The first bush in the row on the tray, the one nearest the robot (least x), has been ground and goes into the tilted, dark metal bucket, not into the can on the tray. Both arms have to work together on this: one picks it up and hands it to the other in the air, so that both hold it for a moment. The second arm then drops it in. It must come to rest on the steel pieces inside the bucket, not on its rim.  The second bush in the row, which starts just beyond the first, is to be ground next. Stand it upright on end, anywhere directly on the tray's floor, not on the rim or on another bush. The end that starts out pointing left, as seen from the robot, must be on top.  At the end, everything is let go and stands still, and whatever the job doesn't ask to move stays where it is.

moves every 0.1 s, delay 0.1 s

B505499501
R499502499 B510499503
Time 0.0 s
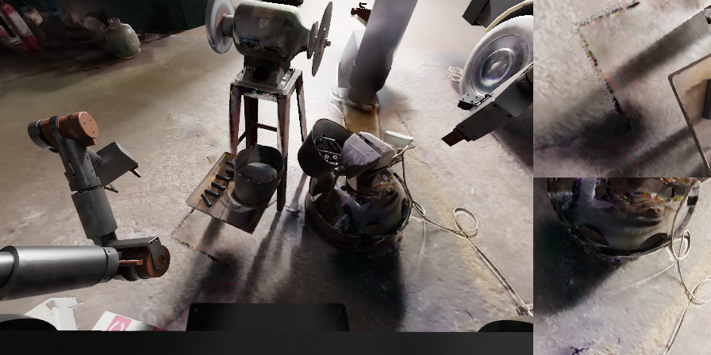C554 R611596349501595531578480560072e664579312 L387655358500596527577483561072e416636288 E500554

R499502499 L502499501 B514499504
R499502500 B517498505
R499502500 B518498505
B519497505
B519497506
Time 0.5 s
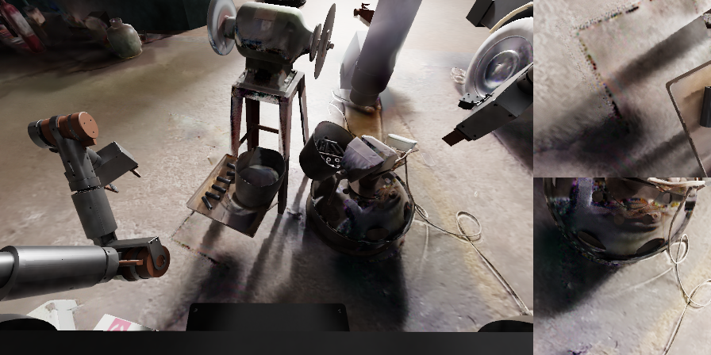C554 R610596352501595531577480560072e664579313 L386655358500596527577483562072e416636288 E500554

B519497506
B519497506
B519497506
B519497506
B519497505
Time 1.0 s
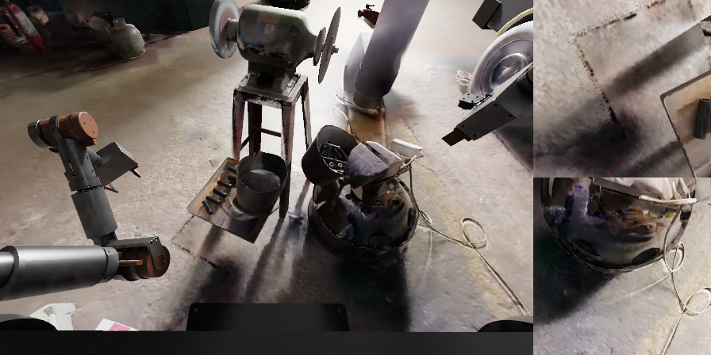C554 R611593354500595531577480561072e665575316 L386651359500596527576482562072e416632290 E500554

B518497505
B518496505
B518496506
B518496506
B519497506
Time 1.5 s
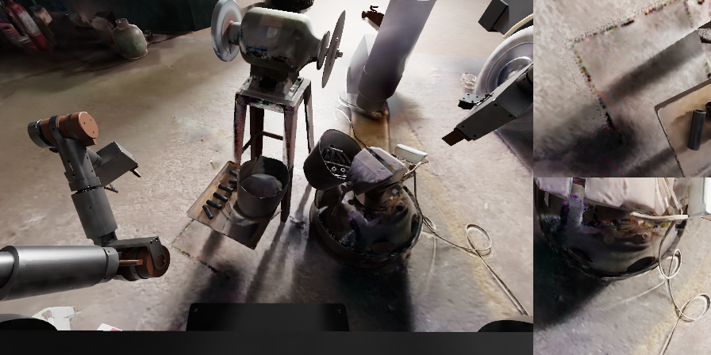C554 R610597357500595531577480561072e664579319 L386655361500596527576482563072e416636292 E500554

B519497505
B519497505
B519497505
B519497506
B519497506
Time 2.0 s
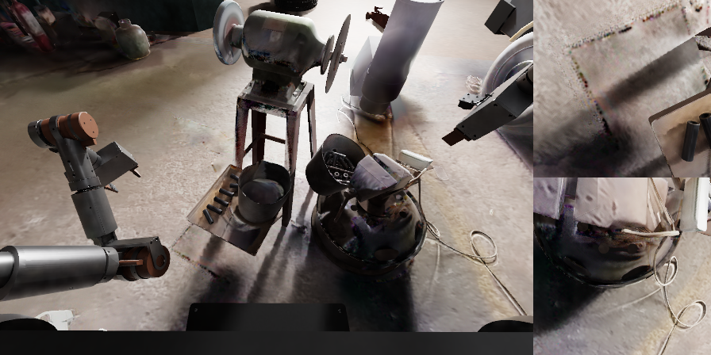C554 R609593354500595531576480561072e663576316 L385652357500596527576482563072e415633288 E500554

B518497506
B518497506
B518497506
B518497505
B519497505
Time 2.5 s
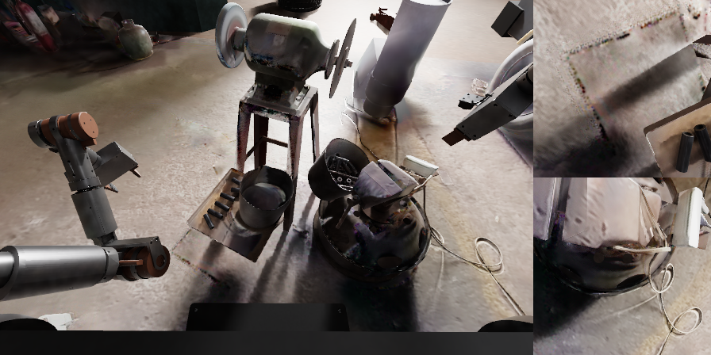C554 R610594353501595531577480561072e664576314 L386652358500596527576482562072e416633289 E500554

B519496505
B519496506
B519496506
B514497504
B509498503
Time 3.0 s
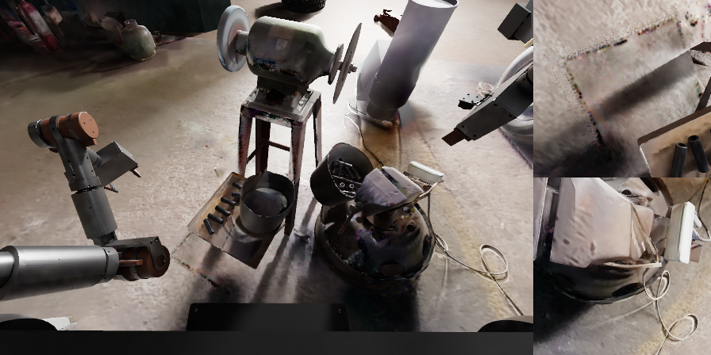C555 R610600350501595531577480560072e664583311 L386659356500596527577482562072e415640286 E500554

hold
hold
hold
hold
hold
R500500500500500500466 L500500500500500500460
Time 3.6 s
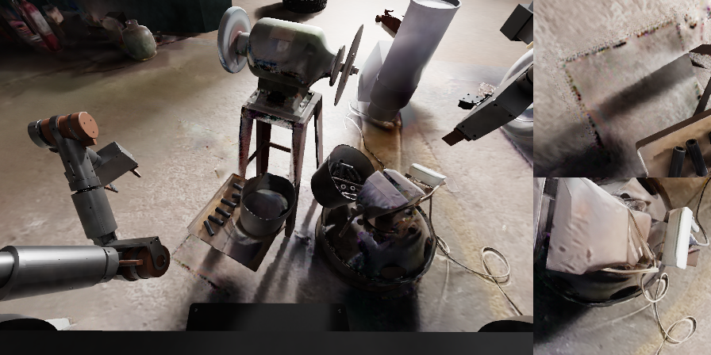C554 R609594353501595531577480561072e662576315 L384652359500596527576482562072e414633289 E500554

R500500500500500500466 L500500500500500500460
R500499500500500500485 L500500500500500500474
L500500500500500500490
hold
hold
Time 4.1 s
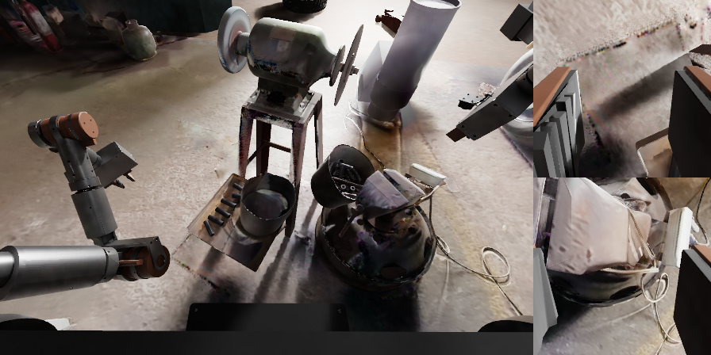C554 R609594353501595531577480561040e662576315 L384652359500596527576482562027e414633289 E500554

hold
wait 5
L504502502e499501499
L515508509499502500500e496503498
L530516516498505500500e493504497
L544525518496507501500e491506495
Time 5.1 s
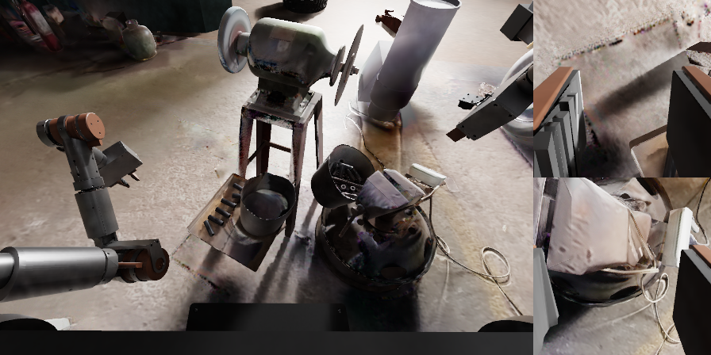C554 R609594353501595531577480561040e662576315 L394657363501597525579483560027e412635288 E500554

L556535513494507501500e489507494
L564545503492507500500e488508492
L567553490490507501500e488508491
L563557477489506502500e489508490
L555557467489505502500e490508490
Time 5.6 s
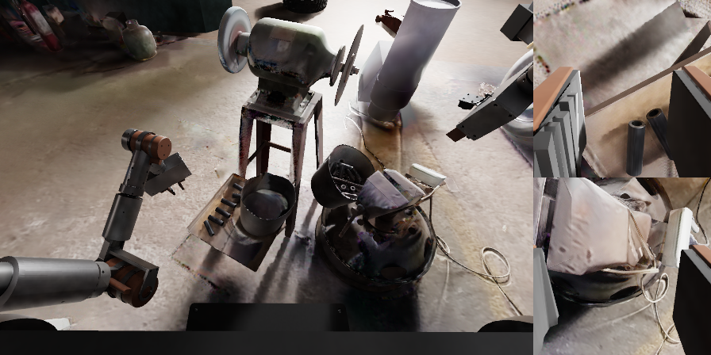C554 R609594353501595531577480561040e662576315 L424679362502599512584492553027e407638285 E500554

L543552463490503502500e491507491
L529540467492502503500e493505493
L516524478495501502500e497503496
L506509492e499501498
L501502498
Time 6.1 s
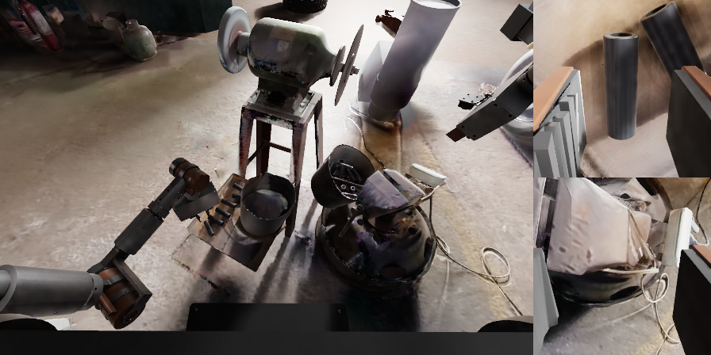C554 R609594353501595531577480561040e662576315 L438697349500600499586500551027e404640281 E500554

hold
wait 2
L502504496
L504508493
L504510491
L503506494e486502501
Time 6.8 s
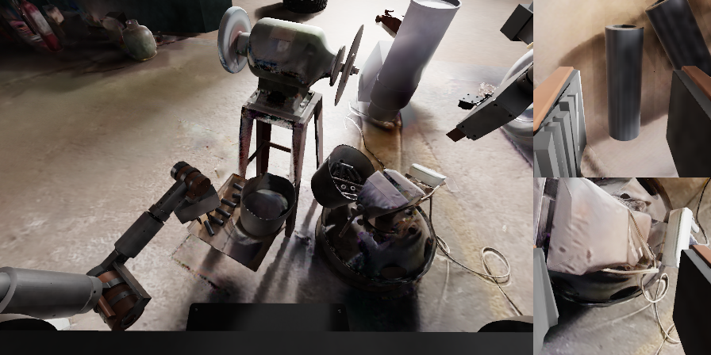C554 R609594353501595531577480561040e662576315 L439699347500600500586500551027e403641280 E500554

L503506494e484501503
L502509493
L504510491
L502506494
L503506494e490501501
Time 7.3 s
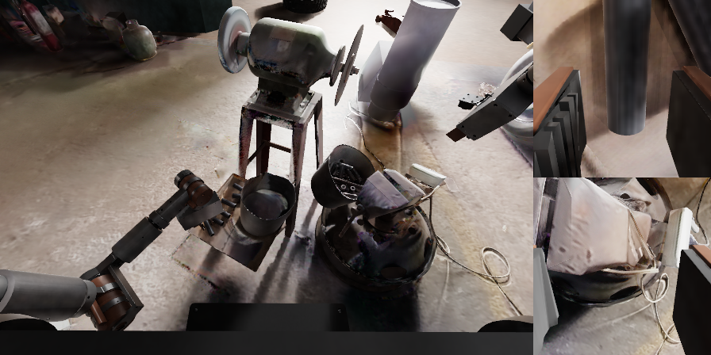C554 R609594353501595531577480561040e662576315 L440703343500600499586500551027e400642279 E500554

L504509493501499500500e488501501
L501509494
L501510496
L501512498
L501512498
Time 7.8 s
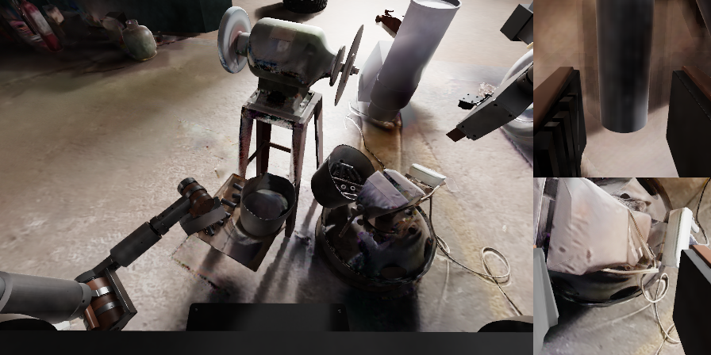C554 R609594353501595531577480561040e662576315 L443708341500600500585500552027e397643278 E500554

L500511499e493499505
L500506500e491498507
L498503500
L499503500
L500502500500500500495
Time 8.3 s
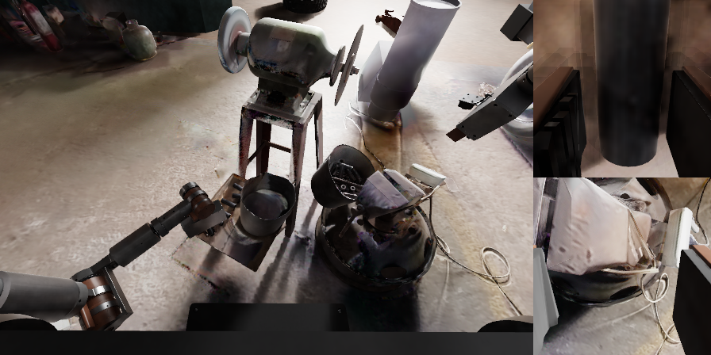C554 R609594353501595531577480561040e662576315 L442712341500600501585500552027e395643279 E500554

L500501500500500500495
L500500500500500500490
L500500500500500500490
L500500500500500500490
L500499500500500500495
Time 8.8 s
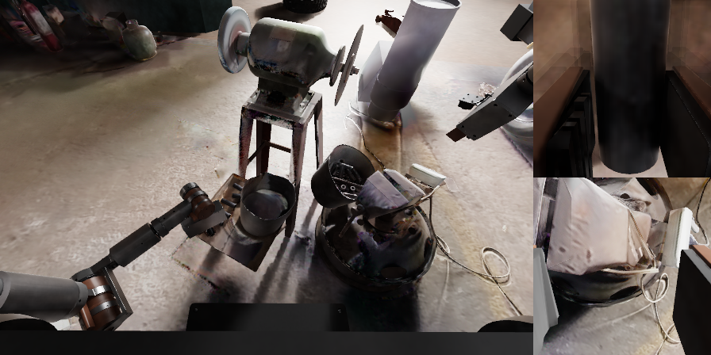C554 R609594353501595531577480561040e662576315 L442712341500600501585500552021e395643279 E500554

L500500500500500500495
L500494500500500500495
L500488500500500500505
L501486501
L500485501e495498507
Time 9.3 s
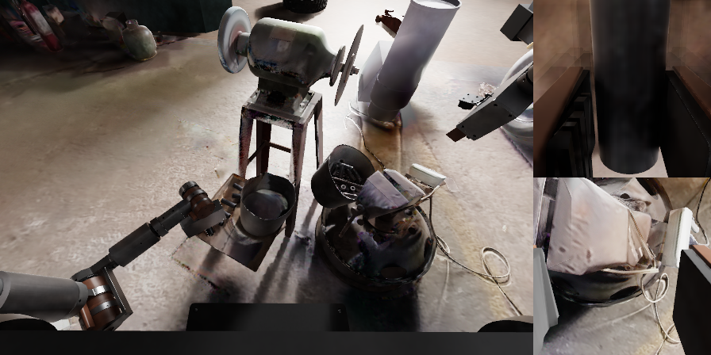C554 R609594353501595531577480561040e662576315 L442709341499600500585500552021e395642280 E500554

L500485500e495497507
L500486501
L500488501
L500494500
hold
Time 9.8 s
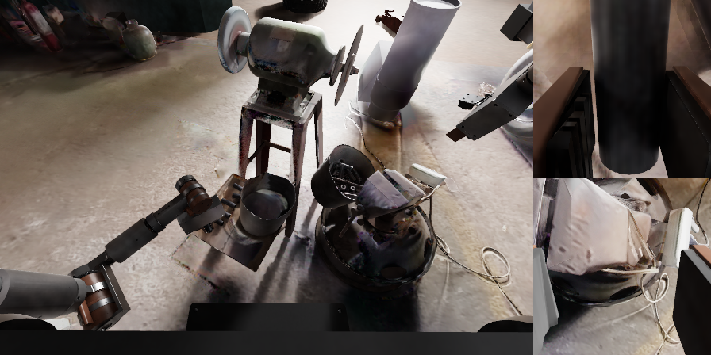C554 R609594353501595531577480561040e662576315 L442703341499600501585500552021e394642281 E500554

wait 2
L501499501500501500500e500499502
L501497502500503499500e499499503
L502495503500506498500e498498504
L503493504500509497500e496497507
L504491506500511496500e494496509
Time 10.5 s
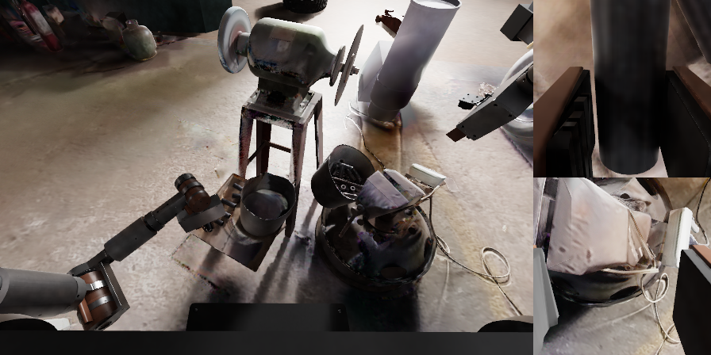C554 R609594353501595531577480561040e662576315 L443701342502600500590498544021e393641283 E500554

L505488507500513495500e493495511
L505486507500516495500e492494512
L506483508501518494500e490493514
L507480509501520493500e489492515
L507478509502522492500e488491515
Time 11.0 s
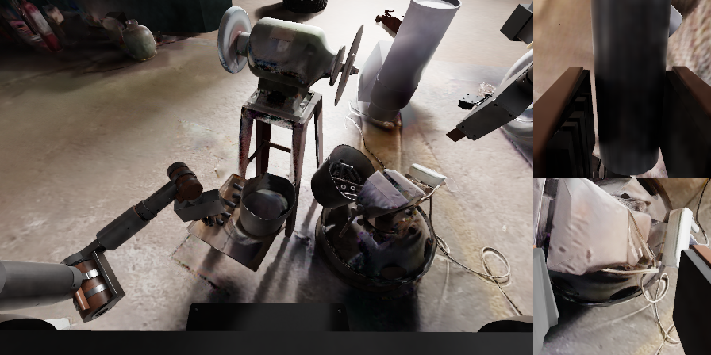C554 R609594353501595531577480561040e662576315 L447693345513599497598488514021e388638289 E500554

L508476508503523491500e487491515
L508474507504525491500e486490516
L508471507505526491500e486488517
L507469505505527491500e485487518
L507467503506528490500e485486517
